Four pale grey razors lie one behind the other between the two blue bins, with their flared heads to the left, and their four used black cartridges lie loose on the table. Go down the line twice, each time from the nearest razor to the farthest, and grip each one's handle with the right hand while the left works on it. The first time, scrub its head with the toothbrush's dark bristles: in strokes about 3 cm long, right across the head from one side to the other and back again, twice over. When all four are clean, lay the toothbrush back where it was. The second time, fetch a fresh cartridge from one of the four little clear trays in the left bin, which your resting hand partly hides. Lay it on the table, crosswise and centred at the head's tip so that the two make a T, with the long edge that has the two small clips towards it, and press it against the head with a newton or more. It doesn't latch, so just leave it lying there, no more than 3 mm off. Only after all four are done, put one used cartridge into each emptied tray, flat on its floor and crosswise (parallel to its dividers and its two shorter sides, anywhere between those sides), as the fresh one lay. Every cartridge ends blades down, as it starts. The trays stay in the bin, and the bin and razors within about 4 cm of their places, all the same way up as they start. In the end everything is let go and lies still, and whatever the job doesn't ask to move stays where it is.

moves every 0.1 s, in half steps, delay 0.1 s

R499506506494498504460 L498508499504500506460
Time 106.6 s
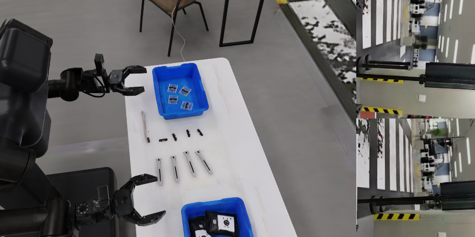C554 R487724342596505526526505404104e341714317 L468720461600493499499494400104e321716446

R497514512488498508460 L496514500510502513460
R493524530476492516460e514482428 L490528502520506524460e474476578
R490538544467488525460e530480402 L486540503529508534460e473466606
R484544561457478529462 L482550496536516542460
R485548565453474532472 L481552498537520545467
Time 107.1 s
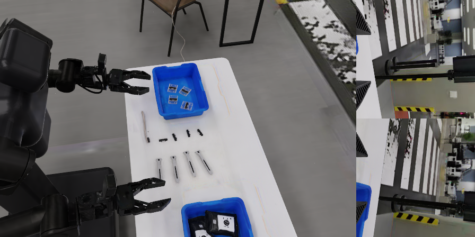C554 R486732347592526528532490406051e347712306 L466729462599515495493509401052e318711459

R486544566454470530485 L480552502537524545480
R490540568457466529495 L482552501537528545492e543480617
R491542570459460528500 L484550502534534541500e565478627
R493540571462458527500 L485548500532538542500
R493544567466454529500 L484554502528540541500
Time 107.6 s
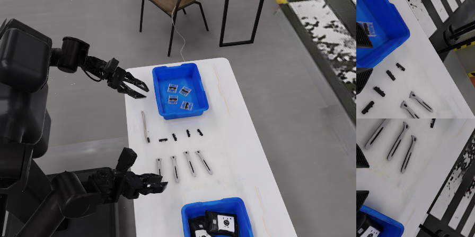C554 R481748362569564534563471428030e378716292 L460746462580558483460530413026e327705486

R494546567468452528500 L487552499525544537500
R498548560471450527500 L481562505520546539500
R493552560475448528500 L482560507518550538500
R496552553479448528500 L483562508513552536500
R496554555484446528500 L483562508509552534500
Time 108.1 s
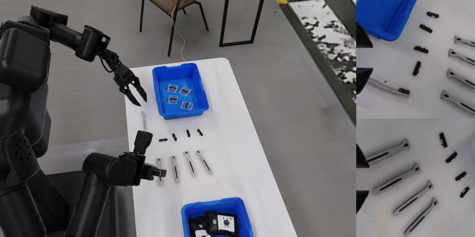C554 R476763381526588539595483475030e420707292 L454762461539586467416520450026e353693511

R499558543487452525500e598432525 L483566510505546533500
R500562535490458522500e574452535 L487566510501542527500
R500558524495470515500 L494562504498530519500
R500554515496480509500 L498558504497518512500
R498542505498492505500 L499540502498508505500
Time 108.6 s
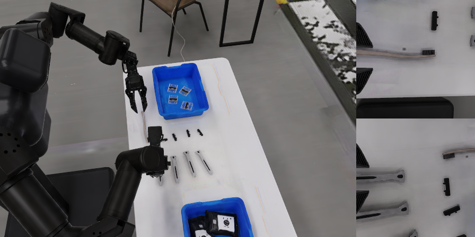C554 R474777390497593538600499509030e438696298 L450778462508591460402501481026e368692513

R499528502 L501528503
R500514500 L503512499
R497506501 L501504498
hold
hold
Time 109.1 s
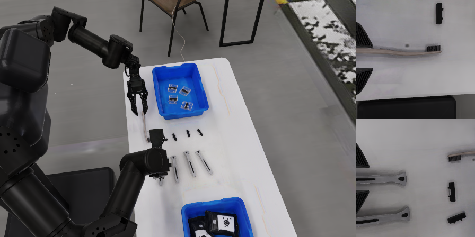C554 R474780390496593537600500509030e438698300 L450781462507591460402499482026e369696511

hold
R500512500500498500500 L506508501
R500522500 L511516500
R499538497500496500500 L511530500500498500500
R498548499 L511540500
R497542497 L506536501
R496530498 L503526499
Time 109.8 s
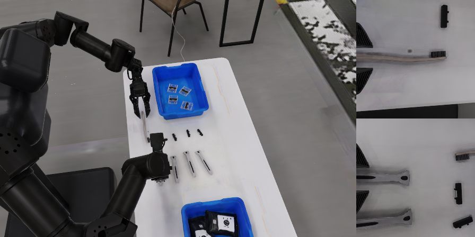C554 R474788390496593537599500512030e437699301 L453788462508591460402500481026e371699509

R500514500 L502512501
R498506499 L499504497
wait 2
L500504500
L500506500501498498500
L498508499
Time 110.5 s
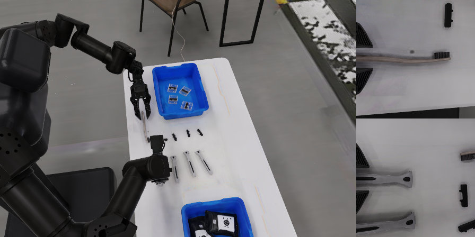C554 R474790390496593537599500512030e437700302 L453790463509591460402501480026e371700508

L496510498
L499508497
L498510499
L498508499
L500500500
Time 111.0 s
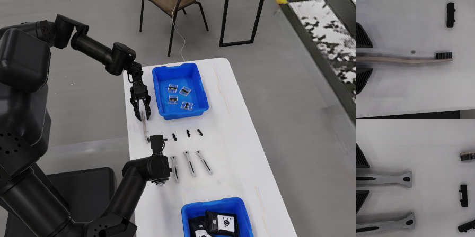C554 R474790390496593537599500512030e437700302 L453791462509591460402501480026e371701508

hold
hold
hold
R500502500500500500470 L498500499499500502474
R500506500500500500470 L497500501499500502474
R501506498500500500479 L499500502499500502482
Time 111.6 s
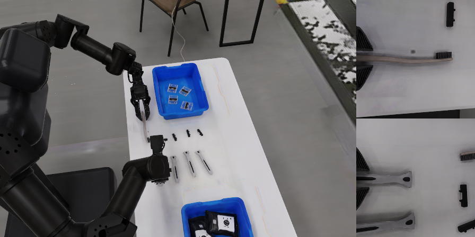C554 R474790390496593538599500512017e437700302 L453791462508591460402500480014e371701508

R499504497498500499487 L499502502500500500491
R497504497498502499487 L498488499500498500491
R497504497497502501487 L497476497498498499491
R497504497 L498460484492486499491
R498504495 L496454474485474500491
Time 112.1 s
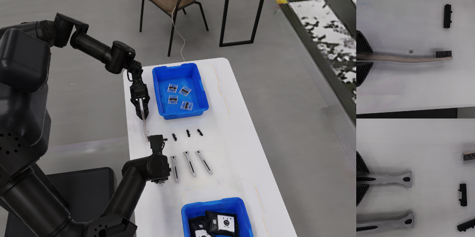C554 R475790391497593537599499511014e437700302 L453787461510590458403500475010e368700508

R498504495 L491456457472462499491
R497504497 L488462447462450501491
R497504497 L482472437455444509491
R498504495 L482478431449444511491
R498504495 L481482433445446515491
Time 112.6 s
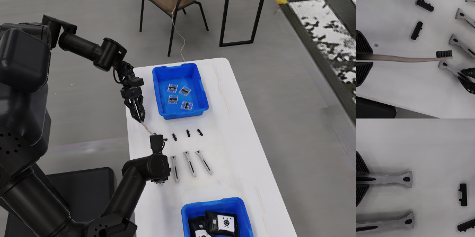C554 R475790391497593537599499511014e437701302 L451778446530573438423480439010e355704503

R498504495 L481484433443448521491
R497504497 L483486434440454528491
R497504497 L483488434437458534491
R500504496 L484492436438464541491
R500504496 L484494432438468543491
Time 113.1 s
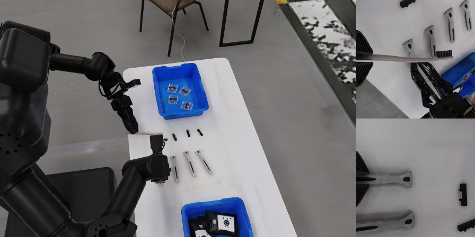C554 R475790391497593537599499511014e437701302 L445774427543543420463428441010e343717484

R497504497 L488494433438474547491
R497504497 L487496431436478553491
R497504497 L492500438440484552491
R497504497 L489506441443488551491
R497504497 L495512456456494540491e534516482
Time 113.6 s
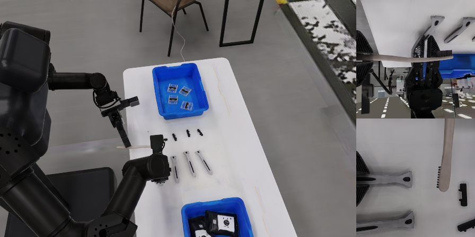C554 R475790391496593537599499511014e437700302 L442772409544515412510401488010e346726468

R497504497 L495518467469496532491e530506507
R497504497 L496524485486500518491
R497504497 L494520493494500508491
R497504497 L501510503
R497504497 L502504501e503496514
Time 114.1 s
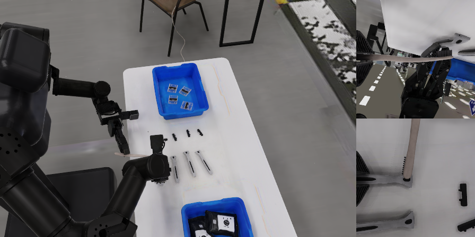C554 R475790391496593537599499511014e437700302 L440775404543509410525403503010e351728467

R497504497 Le501496513
R497504497
R497504497
R497504497
R497504497
R497504497
R497504497
R497504497
R497504497 L501508503
R497504497 L501514503
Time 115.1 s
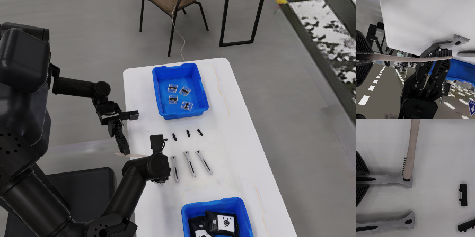C554 R475790391496593537599499511014e437700302 L441776405544508410525403503010e351727469

R497504497 L499518502
R497504497 L500518500
R497504497 L500514500e506496516
R497504497 L500510500e504496515
R497504497 L506510501
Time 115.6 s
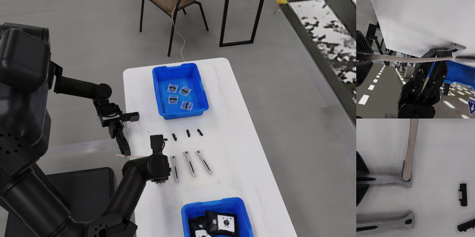C554 R475790391496593537599499511014e437701302 L441779405544508410525403504010e354727470

R497504497 L513508499
R497504497 L519508502
R497504497 L518506499
R497504497 L516508498
R497504497 L514508497
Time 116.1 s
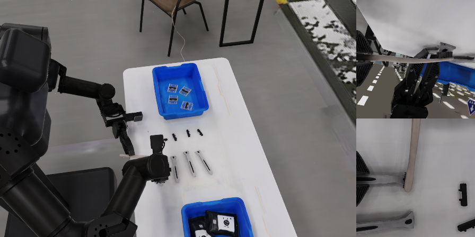C554 R475790391496593537599499511014e437701302 L446780406544508411525403503010e358728471

R497504497 L516508498
R497504497 L516508498
R497504497 L508506497
R497504497 L500504496
R497504497 L487500494e489496510
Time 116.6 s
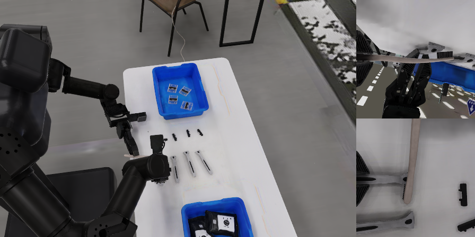C554 R475790391496593537599499511014e437701302 L449781406544508411525403503010e361728471

R497504497 L479498493e480494511
R497504497 L474498495
R497504497 L474498495
R497504497 L473498497
R497504497 L475500498
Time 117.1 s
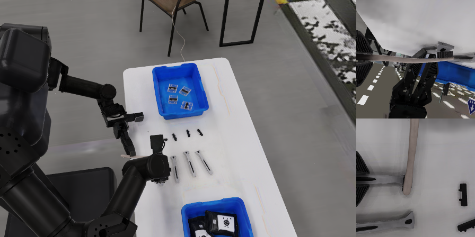C554 R475790391496593537599499511014e437701302 L445780405544508411525403503010e357727472

R497504497 L475502498
R497504497 L475502498
R497504497 L479504497
R497504497 L487504499
R497504497 L500504500
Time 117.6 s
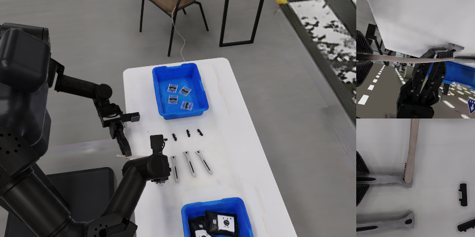C554 R475790391496593537599499511014e437701302 L442779405544508411524403504010e355727472

R497504497 L509504500
R497504497 L517506501
R497504497 L518508499
R497504497 L516508498
R497504497 L515508496
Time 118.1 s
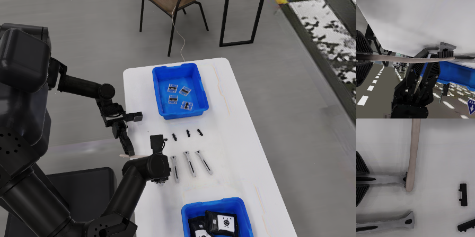C554 R475790391496593537599499511014e437701302 L446780405544508411525403503010e358727472

R497504497 L515508496
R497504497 L514510497
R497504497 L507508499
R497504497 L500504496
R497504497 L487502494
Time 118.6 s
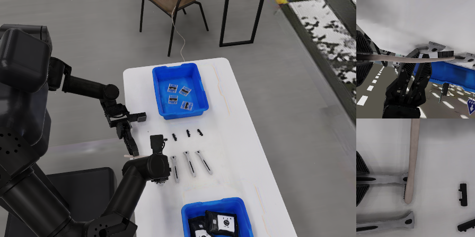C554 R475790391496593537599499511014e437701302 L449781406544508411524403503010e361728472

R497504497 L478498495
R497504497 L474498495
R497504497 L473498497
R497504497 L475498498
R497504497 L475500498
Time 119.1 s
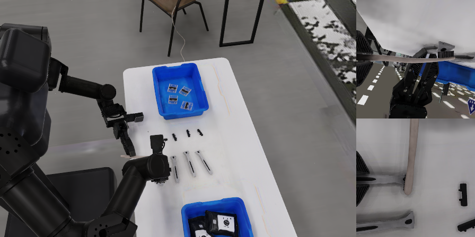C554 R475790391496593537599499511014e437701302 L445780405544508411525403503010e357727472

R497504497 L475502498
R497504497 L473502497
R497504497 L479504497
R497504497 L488504497
R497504497 L494504499
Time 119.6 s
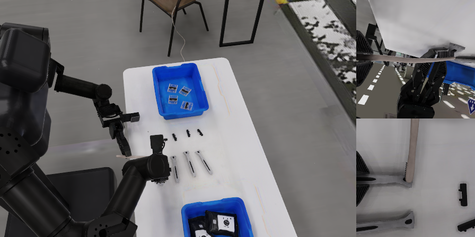C554 R475790391496593537599499511014e437701302 L442779404544508411524403504010e353726472

R497504497 L494506499
R497504497 L494504499
R497504497 L494504499
R497504497 L494504499
R497504497 L494504499
R497504497 L494504499
R497504497 L495504498
R497504497 L496504498
R497504497 L496504498
R497504497 L496504498
R497504497 L496504498
R497504497 L496504498
R497504497 L496504498
R497504497 L496502498
R497504497
R497504497
R497504497500500500517 L498496499503500499491
R497504497500500500517 L500490500
R499496497500500500514 L512482499500498500491
R504482500500500500506 L525476498498494499491
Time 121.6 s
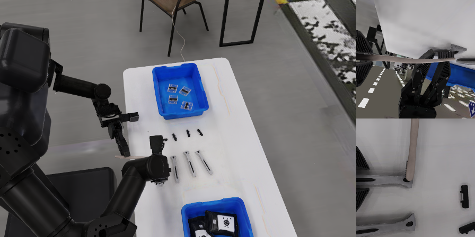C554 R474791390496593537599500511028e438700303 L440779404543510410526403501010e352726471

R526472505500498500500 L544472495499488497491
R548464510500496500500 L558470493499484497491
R570468515501496498500 L560474493498484495491
R578476517501494498500 L556480496498486495491
R564486513 L545484498497490497491e513502501
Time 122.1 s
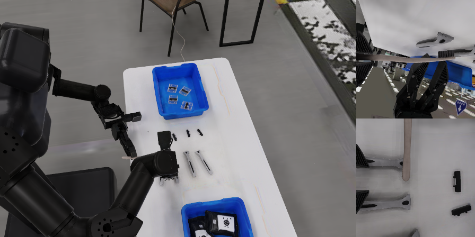C554 R485785392494593537599500515029e441697306 L450777401552511415526403503010e352728467

R548492510501496498500 L537482501497492497491e511500509
R522498505 L517492501
R508498501 L512488503
L513488506
R501496503 L513488506
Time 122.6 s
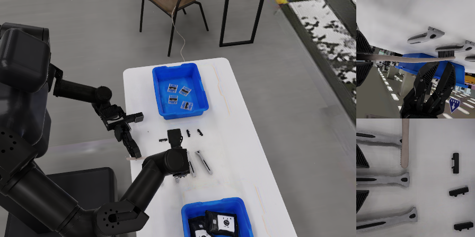C554 R491784393494593537599500516029e444696310 L453776401554511416526403504010e353728467

R501496503 L514486504
L512488503
L511488505
L511486505
L511488505
L511488505
L511488505
L512488503
L512488503
L509490504
L509490504
L510490502
L510490502
L509490504
L509490504
L510490502
L510490502
L507490503
L507490503
L507490503
L507492503
L507492503
L507494503
L507494503
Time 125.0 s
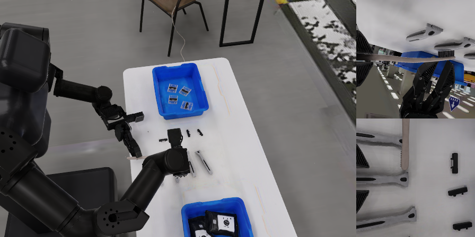C554 R491784393494593537599500517029e445696310 L454775401554510417525403505010e353728467

R500508500 L512494503
R500516500 L516496503499498497491
R501530498 L519496502499496497491
R499540497499498502500 L522498501
R497534497 L520496500497496497491e511500509
R498524495 L519496502e510498513
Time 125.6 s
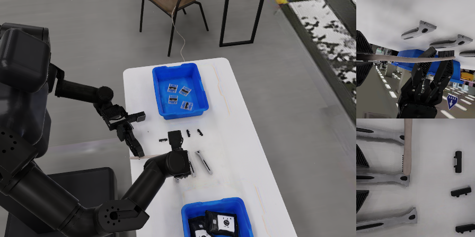C554 R491789394493593537598500518029e444697312 L458775402556509418523403506010e355728467

R499512497 L507500499
R499508497 L506496501
R499506497 L504496502
R500504496 L505496502
R499504497 L505496502
R499504497 L504496502
R499504497 L504496502
R499504497 L504496502
R499504497 L505496502
R499504497 L505496502
L504496502
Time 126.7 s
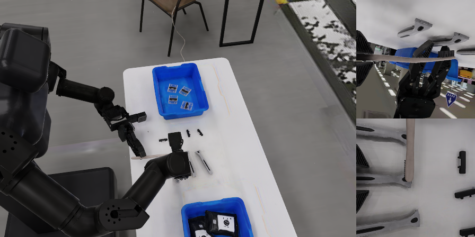C554 R491791394493593537598500518029e444698313 L458775402556508418523403506010e356728468

L504496502
L504498502
hold
L502498501
L502496501
L504496502
L504498502
L502498501
hold
L504498502
L504498502
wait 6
R500500500500500500470
R500500500500500500470
R500500500500500500479
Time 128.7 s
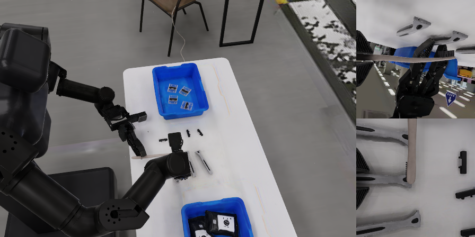C554 R491791394493593537598500518017e444698313 L458775402557508418523403506010e356728468

R500500500500500500487
R500500500500500500487
R500500500500500500487
L498506499
L496514498
L493520495501500503491
L495520496
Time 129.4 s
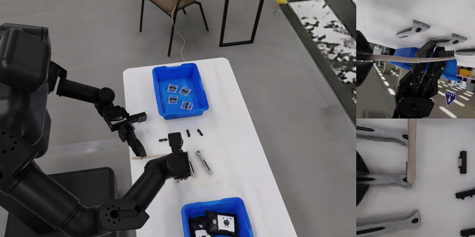C554 R491791394493593537598500518014e444698313 L458777402557508418523403506010e357728468

L497516497
L498512495
L508506497
L514502497e515498511
L517504501e519498512
